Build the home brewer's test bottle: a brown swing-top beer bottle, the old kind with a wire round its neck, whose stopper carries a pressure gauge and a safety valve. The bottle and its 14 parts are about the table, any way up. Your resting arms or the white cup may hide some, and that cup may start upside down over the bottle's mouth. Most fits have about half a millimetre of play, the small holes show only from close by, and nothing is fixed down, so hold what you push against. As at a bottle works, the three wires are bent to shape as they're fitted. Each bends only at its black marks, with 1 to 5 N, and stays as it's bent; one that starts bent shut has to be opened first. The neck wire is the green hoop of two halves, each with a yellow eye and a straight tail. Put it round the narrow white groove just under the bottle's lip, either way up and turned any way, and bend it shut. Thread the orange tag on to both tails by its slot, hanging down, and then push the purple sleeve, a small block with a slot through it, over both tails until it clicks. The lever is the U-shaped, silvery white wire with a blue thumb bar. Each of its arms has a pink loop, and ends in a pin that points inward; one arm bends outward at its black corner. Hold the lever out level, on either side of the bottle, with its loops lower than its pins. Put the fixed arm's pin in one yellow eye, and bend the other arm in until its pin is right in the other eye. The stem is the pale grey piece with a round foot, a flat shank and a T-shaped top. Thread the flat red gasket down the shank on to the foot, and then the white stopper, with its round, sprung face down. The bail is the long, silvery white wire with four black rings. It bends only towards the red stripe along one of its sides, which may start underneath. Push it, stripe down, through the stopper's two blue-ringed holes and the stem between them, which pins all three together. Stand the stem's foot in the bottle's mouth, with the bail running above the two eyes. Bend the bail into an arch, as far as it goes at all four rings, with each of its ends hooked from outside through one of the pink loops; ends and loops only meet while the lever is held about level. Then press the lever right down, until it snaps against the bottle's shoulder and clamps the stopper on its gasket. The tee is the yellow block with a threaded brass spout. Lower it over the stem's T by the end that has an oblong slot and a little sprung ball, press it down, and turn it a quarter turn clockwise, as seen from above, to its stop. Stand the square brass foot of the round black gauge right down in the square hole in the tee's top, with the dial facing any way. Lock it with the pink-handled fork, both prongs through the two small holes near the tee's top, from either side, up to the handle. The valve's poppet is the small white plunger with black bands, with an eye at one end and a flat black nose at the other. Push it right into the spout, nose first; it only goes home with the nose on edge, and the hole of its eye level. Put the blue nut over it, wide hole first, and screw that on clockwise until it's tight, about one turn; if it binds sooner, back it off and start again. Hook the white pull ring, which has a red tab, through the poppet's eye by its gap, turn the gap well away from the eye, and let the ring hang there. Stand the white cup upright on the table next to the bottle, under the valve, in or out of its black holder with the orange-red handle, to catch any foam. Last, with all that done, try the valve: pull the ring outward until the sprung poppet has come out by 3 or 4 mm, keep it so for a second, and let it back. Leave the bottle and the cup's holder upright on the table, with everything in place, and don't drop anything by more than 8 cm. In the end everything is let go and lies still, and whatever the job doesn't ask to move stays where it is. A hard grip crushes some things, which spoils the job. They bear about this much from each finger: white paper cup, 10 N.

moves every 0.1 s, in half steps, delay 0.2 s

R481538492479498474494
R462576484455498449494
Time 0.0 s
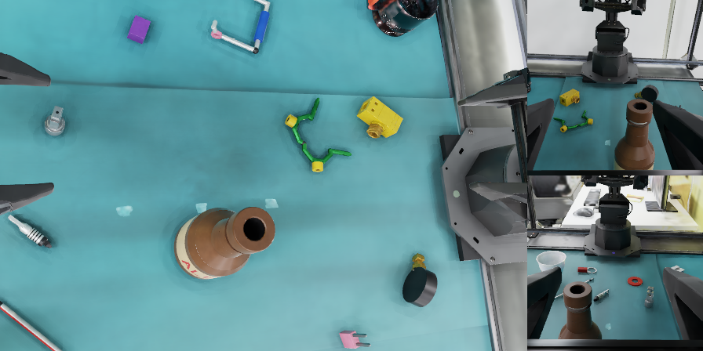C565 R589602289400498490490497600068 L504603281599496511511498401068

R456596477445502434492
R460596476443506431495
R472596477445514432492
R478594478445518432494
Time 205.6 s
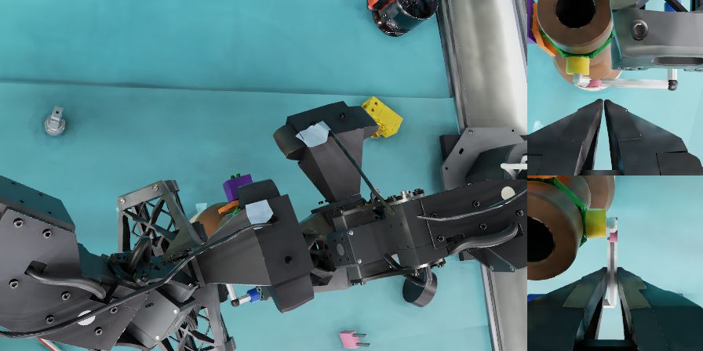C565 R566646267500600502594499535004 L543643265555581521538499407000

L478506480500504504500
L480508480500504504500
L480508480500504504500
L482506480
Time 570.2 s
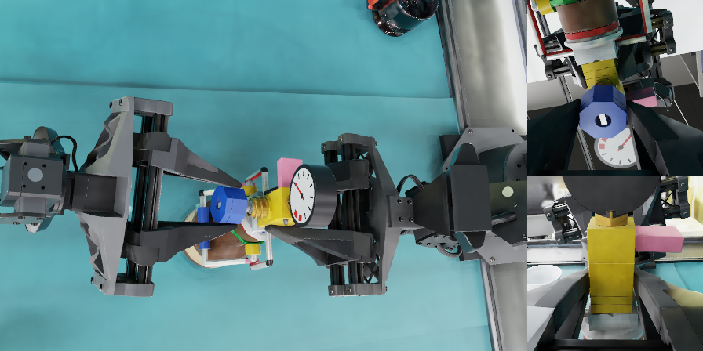C565 R550624275401490497497501600025 L543624275599514503500476597029

L500502500501500494490
hold
hold
hold
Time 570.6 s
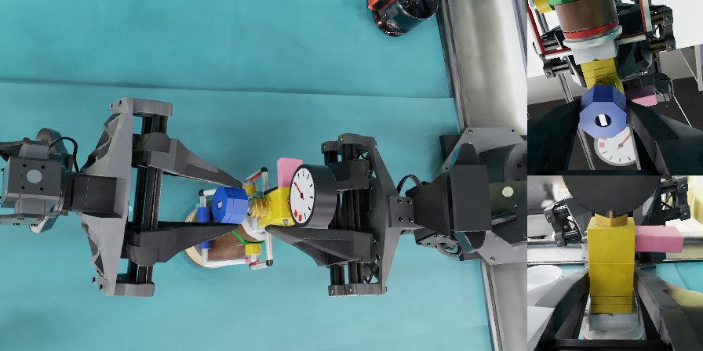C565 R550624275401490497497501600025 L543623276599511503499476597029

L498504500
hold
hold
hold
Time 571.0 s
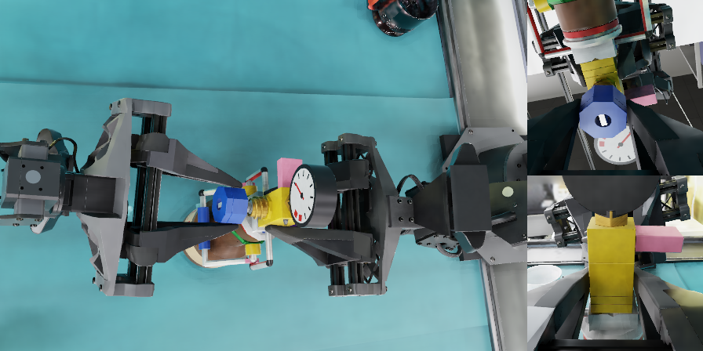C565 R550624275401490497497501600025 L543623276599510503499476597029

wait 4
L500500500
L500500498
L500500498498500496490
L502498498499500494490
L502498498501500492490
L502498498501500490490
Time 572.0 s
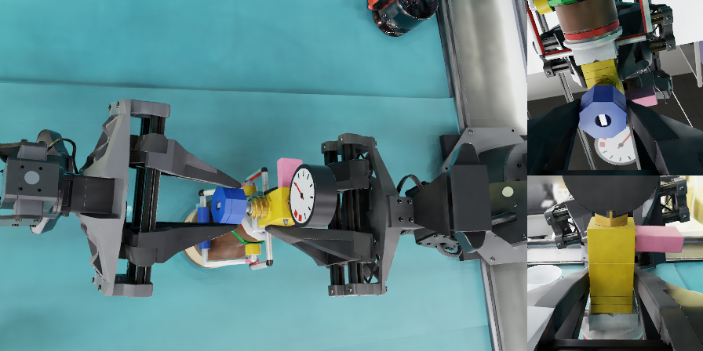C565 R550624275401490497497501600026 L543624275600509503499476597029

L502498498499500490490
L504498498499500490490
L504498498499500494490
L504498498500500496490
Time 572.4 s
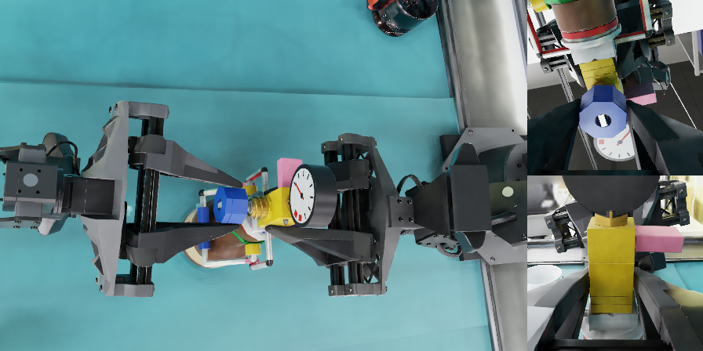C565 R550624275401490497497501600026 L544624276600504504497475597029

L504498498
L504498498
L506496499
L508496499
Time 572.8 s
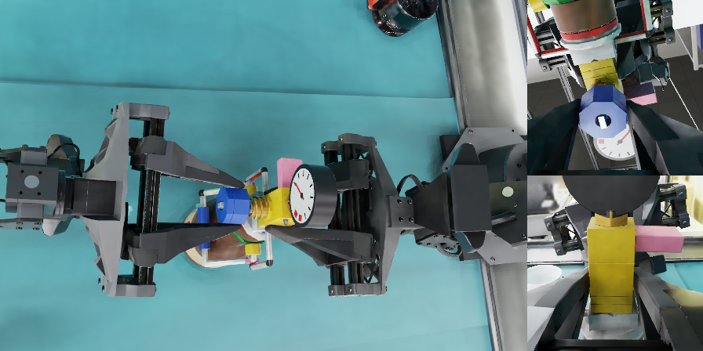C565 R550624275401490497497501600025 L544624276600502504497475597029

L508496499
L506496499
L504496498
L504496498
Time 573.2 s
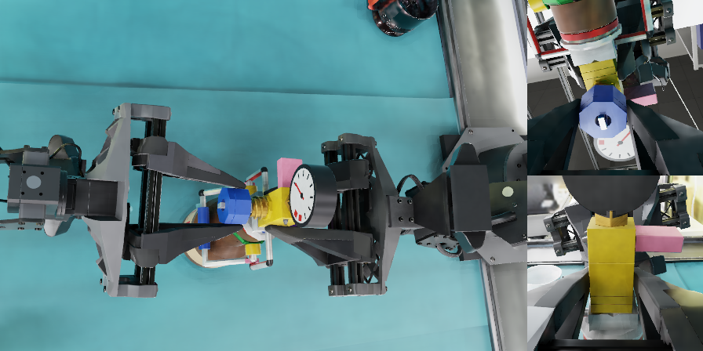C565 R550624275401490497497501600025 L545624276600502504497476597029

L504496500
L504496500
L502496498
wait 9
L502498498
L502496498500500496490
L500498496
L500500498
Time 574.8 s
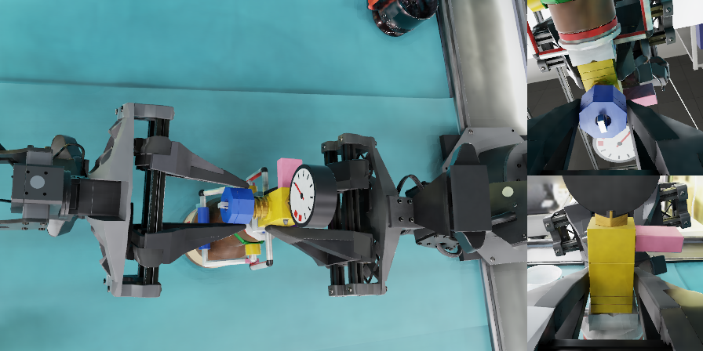C565 R550624275401490497497501600026 L545623276600501504497475597029

L500500500
L502500498
hold
L504500498
L506500499
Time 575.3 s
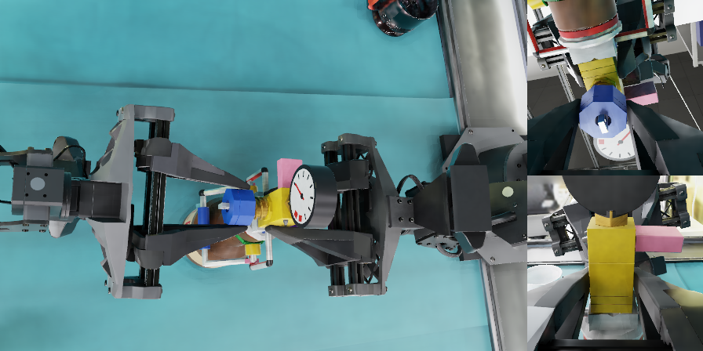C565 R550624275401490497497501600026 L545623275600500504496475597029

L506498501
L506498499
L506500501
L506500499
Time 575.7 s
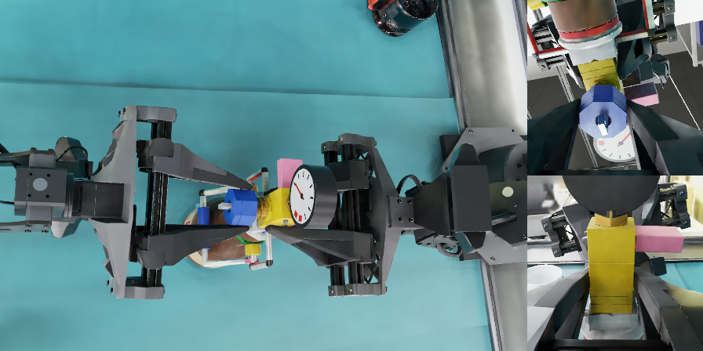C565 R550624275401490497497501600026 L546623275600500504496475597029

L506498499
L506498501
L504500500
L504498500
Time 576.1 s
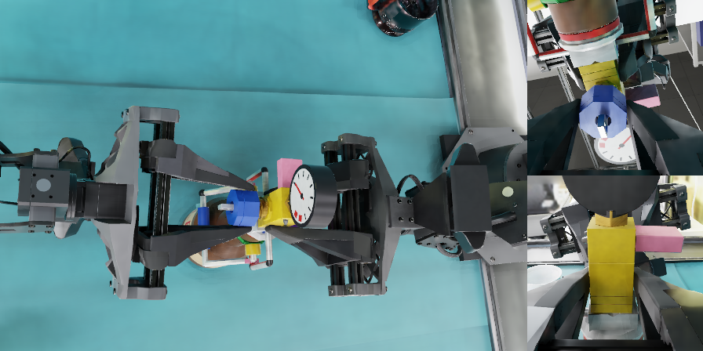C565 R550624275401490497497501600026 L546623275600500504496475597029

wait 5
L502498498
hold
L504498500
L504498500
hold
hold
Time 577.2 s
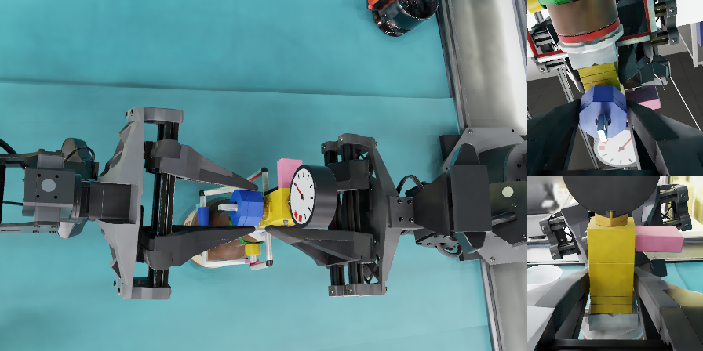C565 R550624275401490497497501600026 L547623275600500504496475597029

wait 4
L502500500534500500490
L502500500570500500490
L502498502589500499490
L502500500592500502490
L502500500594500502490
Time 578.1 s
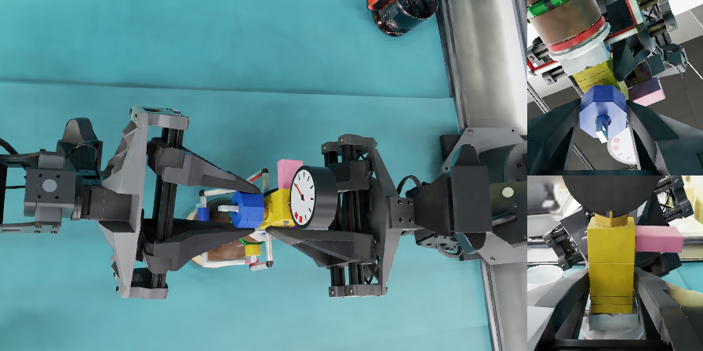C565 R551624274401489497497501600026 L547623275600500504497443582029

L502500500594500502490
L502498500592500502490
L502500500592500504490
L500500500558500504490
